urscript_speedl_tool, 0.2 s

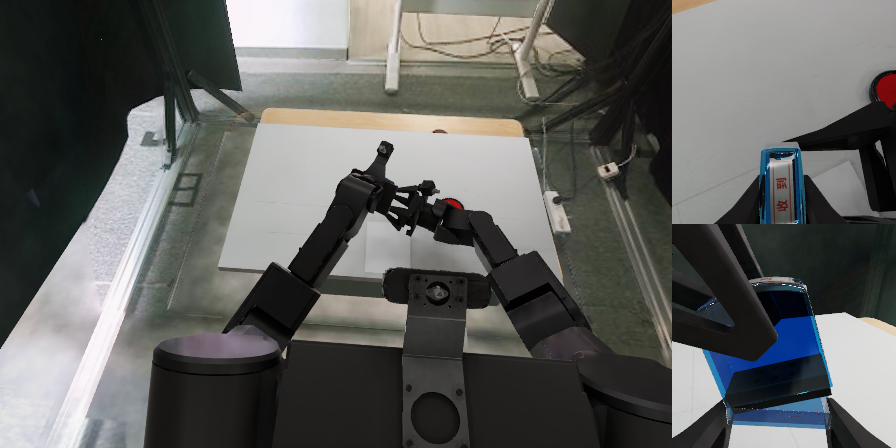R 115 795 643, -90 -2 44, 44 -1 90, 48. L 101 745 635, 35 66 66, 87 2 -49, 19. Camera 886, 0 81 58, 100 0 0

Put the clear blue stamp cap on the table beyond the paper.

speedl(in_tool([-0.076, 0.051, 0.003, -0.11, -0.52, 0.05]), a=5) # right
rq_move(242) # right
speedl(in_tool([-0.102, 0.061, -0.050, -0.08, 0.03, 0.02]), a=5) # left
rq_move(255) # left
